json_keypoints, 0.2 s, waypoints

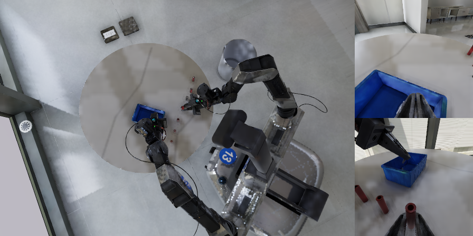R 410 -65 477, 62 51 -59, 63 -77 0, 11. L 508 38 509, 43 -61 -67, -82 -58 0, 3. Camera 313 165 1508, 9 -16 -98, -86 -51 0
{"right": {"points": [334.6, -126.0, 547.6, 399.7, -52.7, 476.7, 419.4, -76.7, 476.8]}, "left": {"points": [456.2, 110.4, 588.6, 498.7, 31.1, 508.5, 517.1, 44.0, 508.6]}}

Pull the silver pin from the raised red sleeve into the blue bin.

{"right": {"points": [328.3, -123.2, 532.3, 400.1, -57.1, 461.8, 412.1, -73.1, 461.8]}, "left": {"points": [478.5, 99.0, 558.9, 518.1, 31.9, 467.1, 533.7, 44.4, 466.9]}}
